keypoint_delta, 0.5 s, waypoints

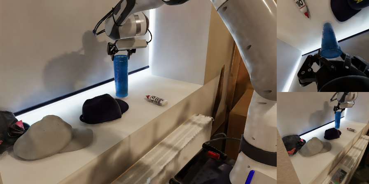R -94 282 1231, -17 86 48, -94 0 -33, 80. Camera 497, 0 35 94, 100 0 0

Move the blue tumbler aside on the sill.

R501502505460497491536497518
